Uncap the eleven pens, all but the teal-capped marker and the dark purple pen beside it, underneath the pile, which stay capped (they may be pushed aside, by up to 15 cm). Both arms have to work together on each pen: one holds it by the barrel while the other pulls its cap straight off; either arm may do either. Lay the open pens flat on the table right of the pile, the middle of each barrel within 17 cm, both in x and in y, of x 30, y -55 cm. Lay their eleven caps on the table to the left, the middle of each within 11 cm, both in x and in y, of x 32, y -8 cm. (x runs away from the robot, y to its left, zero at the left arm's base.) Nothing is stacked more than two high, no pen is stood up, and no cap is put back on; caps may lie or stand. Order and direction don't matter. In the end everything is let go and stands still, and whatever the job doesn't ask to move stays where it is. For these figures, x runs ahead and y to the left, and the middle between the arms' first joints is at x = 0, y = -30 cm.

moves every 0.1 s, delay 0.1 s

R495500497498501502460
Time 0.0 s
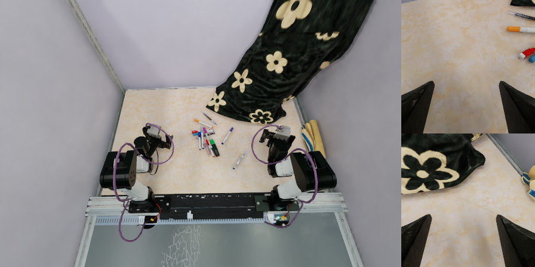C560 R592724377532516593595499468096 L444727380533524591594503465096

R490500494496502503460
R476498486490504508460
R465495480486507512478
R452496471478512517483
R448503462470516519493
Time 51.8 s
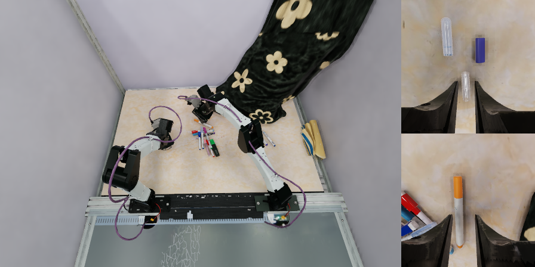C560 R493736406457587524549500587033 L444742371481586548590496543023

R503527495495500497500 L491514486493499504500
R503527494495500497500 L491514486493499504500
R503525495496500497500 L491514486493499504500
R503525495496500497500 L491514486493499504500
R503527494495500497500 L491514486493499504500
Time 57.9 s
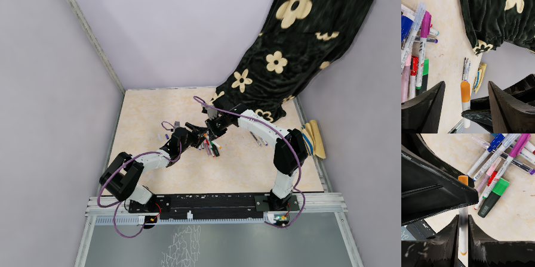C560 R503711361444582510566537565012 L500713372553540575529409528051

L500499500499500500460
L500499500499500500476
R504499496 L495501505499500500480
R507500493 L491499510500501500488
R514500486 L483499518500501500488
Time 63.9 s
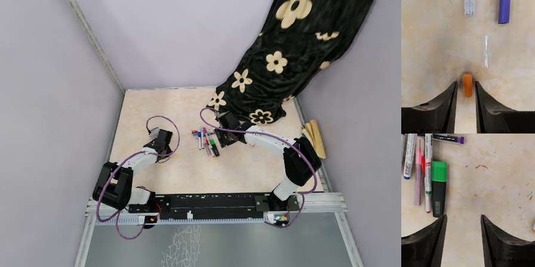C560 R518729361479588543591502541050 L443741357480585549590496544025

R473516499504513502500 L492513485491500504500
R484512507505510503500 L492513485491500504500
R491503510505508503500 L492513485491500504500
R496500508504505501500 L492513485491500504500
R499501505503504500500 L493513485491500504500
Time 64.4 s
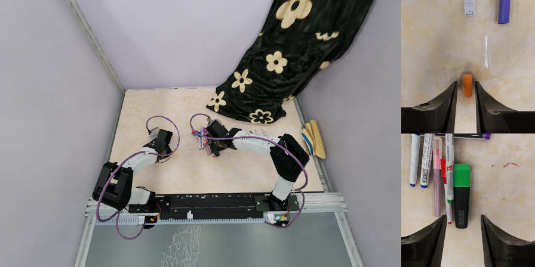C560 R511734361481586546594503533050 L443741357480585549590496544025

R500502503502503499500 L493513485491500504500
R500501502502502499500 L492513485491500504500
R500502501 L492513485491500504500
R500502501 L492513485491500504500
R501502501 L492513485491500504500
R501502501 L492513485491500504500
R500502501 L492513485491500504500
R501502501 L492513485491500504500
R501502501 L492513485491500504500
R501502501 L492513485491500504500
R501502501 L492513485491500504500
R501502501 L492513485491500504500
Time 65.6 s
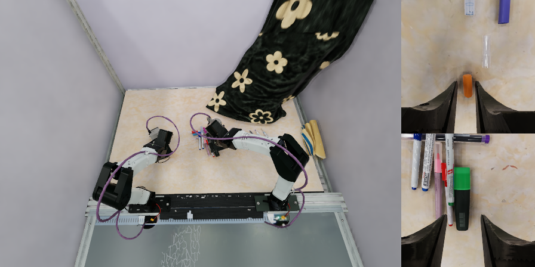C560 R511734361481586547595503533050 L443741357480585549590496544025

R500502501 L492513485491500504500
L492513485491500504500
L492513485491500504500
L492513485491500504500
L492513485491500504500
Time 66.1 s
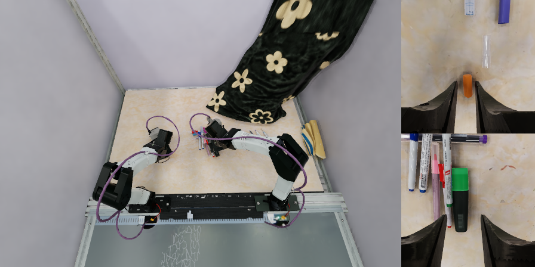C560 R511734362482586548595502532050 L443741357480585549590496544025

L493513485491500504500
R500502497498500500489 L493513485491500504500
R500504495497499500489 L492513485491500504500
R501506493496498499491 L492513485491500504500
R501507491495497499500 L492513485491500504500
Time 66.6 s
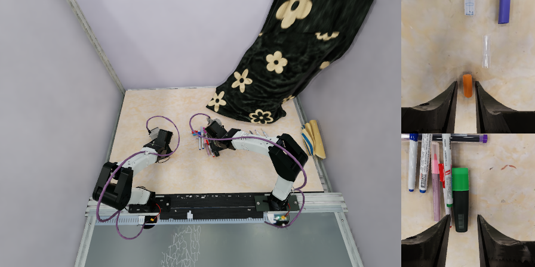C560 R511735361483586548595502531039 L443741357480585549590496544025

R501508489493497499500 L492513485491500504500
R501508489494497499500 L492513485491500504500
R502509490493497498500 L492513485491500504500
R502510491494497498500 L492513485491500504500
R502510491494497498500 L492513485491500504500
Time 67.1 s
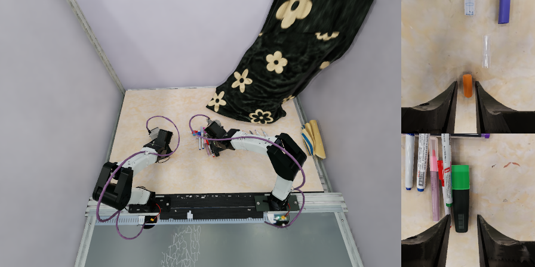C560 R511737360483587546595501532039 L443741357480585549590496544025

R502510492494498498500 L492513485491500504500
R502509492495498498500 L492513485491500504500
R503509492495498498500 L492513485491500504500
R503509492495498498500 L493513485491500504500
R503510492495498498500 L493513485491500504500
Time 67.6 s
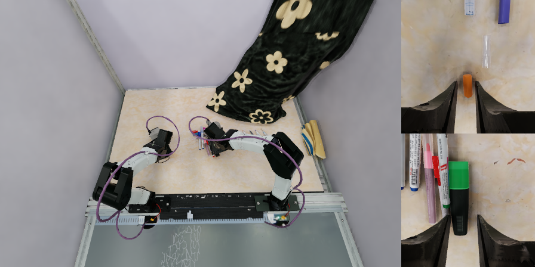C560 R512740360486589543595500532039 L443741357480585549590496544025

R503510492495498498500 L492513485491500504500
R503511491494498498500 L492513485491500504500
R503511491494498498500 L492513485491500504500
R503511491494498497500 L492513485491500504500
R504514491494498497500 L492513485491500504500
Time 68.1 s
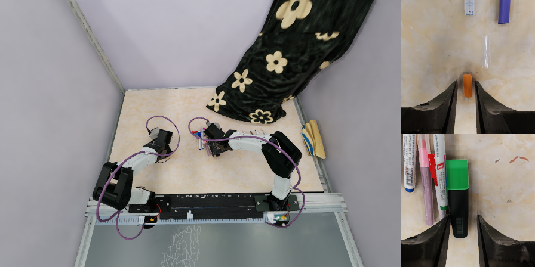C560 R512742359487590542595499532039 L443741357480585549590496544025

R500500500500500500500 L492513485491500504500
L492513485491500504500
L492513485491500504500
L492514485491500504500
R501501499500500500462 L496485492496500502500
R501502499500500500462 L500457500500500500500
R501502499500500500473 L507438505501500495500
R501502499499500499474 L517423514505499488500
R501482499499500499474 L531442518506499478540
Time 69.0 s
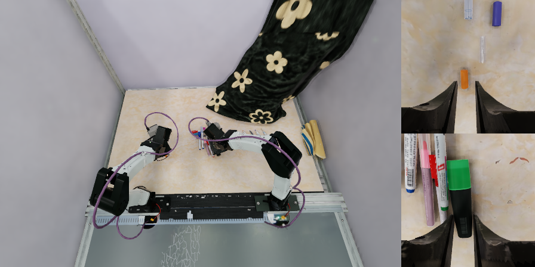C560 R512742359486589543595499532027 L444731359482584551590493544025

R501461499 L540468515504499471540
R499441499498497502490 L548486517503500465540
R496424501498494506490 L555486525506500460518
R493429499495486512490 L559483533510499457513
R492442496491478517490 L560482536511498456500
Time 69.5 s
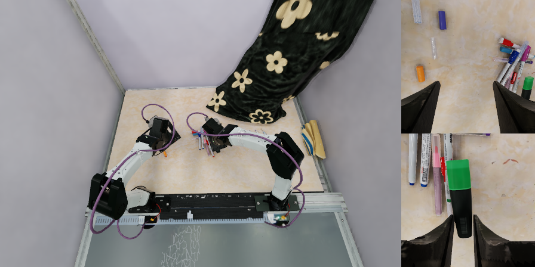C560 R510730360485590541594501534027 L459719366510580559582460541079

R493460492487472519490 L560482535511499455500
R492470491485469520490 L561479536512499455500
R488471490487469520490 L563476533513499456500
R483470491490471521490 L565474529514499456500
R485476491492476517490 L562475512513500465500
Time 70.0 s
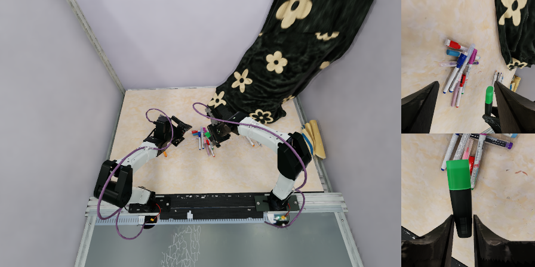C560 R508717360457588521579525556027 L479718379542558570548421537081

R488483491493481513490 L556477498511500473500
R492487492495487509490 L544478488508500482500
R495487494497491507490 L535482487506498488500
R496487497498493506490 L523489490504497493481
R497487499499495505490 L515494492503496496481
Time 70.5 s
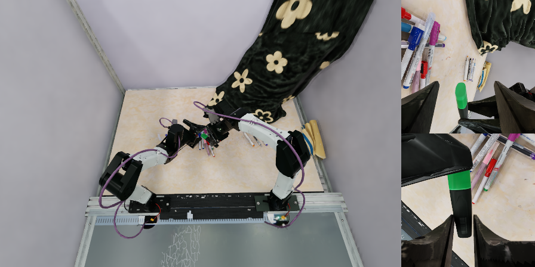C560 R506716357449586510570534563027 L497715374555543572533410530079

R497487500499496505490 L508495497502496497486
R498487501499496505490 L502495501502497497500
R498488501499496505490 L500495504501497498500
R498488501499496505490 L500495504501498498500
R497488501499497505490 L500495503
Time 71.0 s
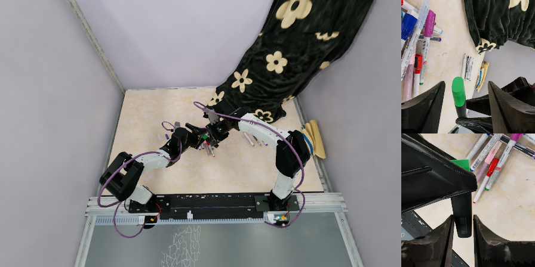C560 R506716357449586509569534564027 L500714372553542574531409529063

R497488501499497505490 L501495502
R497488501499497505490 L501495502
R497488501499497505490 L501495502
R497488501499497505490 L501495502
R498488501499497504490 L501495502
R498489501500497504490 L501495502
R499493499500498503490 L501496502
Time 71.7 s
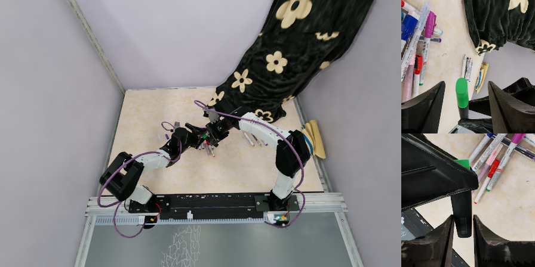C560 R506713358447584508567536565027 L499714372553542574530409530063

R499497497 L501496502
R500497498 L501496501
R500497498 L501497501
R500497498 L501497501
R500497498 L501497501
R500497498 L501497501
R500498498 L501497501
R500498498 L501497501
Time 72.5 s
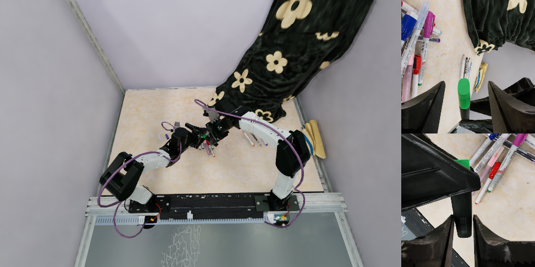C560 R505713357446584507566537565027 L499714372553541574529409530063

R501498499 L501497501
R501498499 L501497501
R501498499 L501497501
R501498499 L501498501
R501498499 L500498501
R501500499 L500499502501500499460
R500501500500500500490 L499500502501500500460
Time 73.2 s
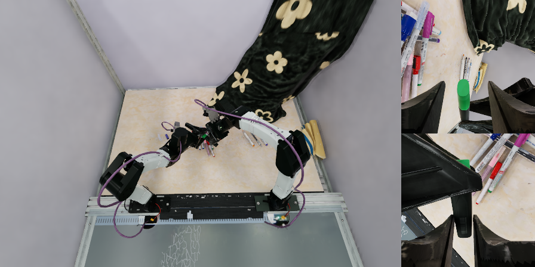C560 R505713357445583507566538565027 L500714372553541574529409529051

L499501502501500500460
L499501502500500500476
R505501495 L495500506500500499480
R509501491 L491498511501501499484
R517502483 L484498518501501499484
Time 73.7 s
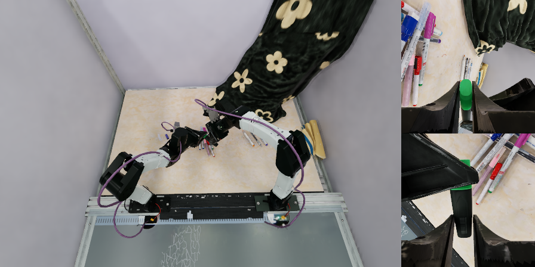C560 R505713357444583507565538566027 L499714372553541574529409530016

R525502476 L477498526501501499484
R534503470498501496490 L470499533
R541505463496501494490 L463500541501495501490
R557511456494503489490 L449505548500491508490
R567517455494505487490 L445509545498491514490
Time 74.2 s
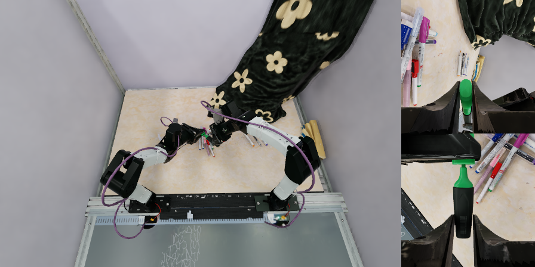C560 R513712350442581509564538566026 L489714381555540574526408530016

R573517470502508488490 L463509521494501524490
R579519480506511487490 L471515504489507532490
R585522484509512485490 L468524493484508539490
R585522485509512484490 L461529488482507543490
R586524485509511483490 L455531486480505545490
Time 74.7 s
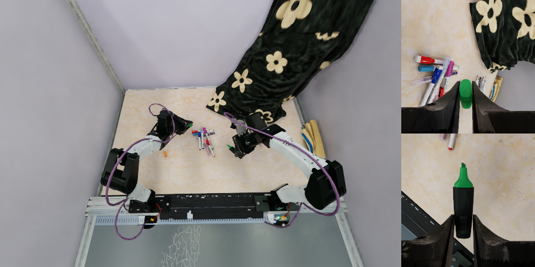C560 R542717342454586521577527558026 L478715388540559570553423535016

R586525483508511483490 L451532485480504546490
R586527482508510483490 L449534485479504547490
R584528481507509483490 L448537482477504548490
R567536483505506485490 L447537482477504548490
R549543486503502487490 L448534482478504547490
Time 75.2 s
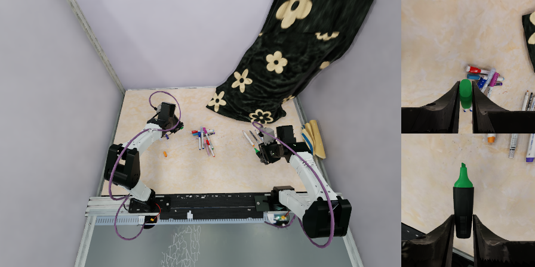C560 R574725338474588540591508541026 L463722387505583556582464545016

R526542491501498491490 L458541483482504538490
R514535499502497494490 L467549484486503530490
R509524506503498495490 L477544487490503519490
R506520507503499496490 L483539488493502513490
R505520505502499497490 L489531490495502508490
